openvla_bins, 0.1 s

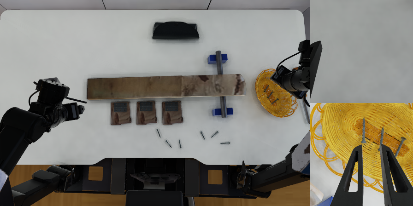R 415 -64 758, 13 -2 99, 79 60 -9, 18. L -283 24 742, -4 -10 99, 99 -15 3, 94. Camera 840, 0 -14 -99

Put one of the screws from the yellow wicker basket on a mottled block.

128 128 128 128 128 128 49 126 128 128 128 128 127 248
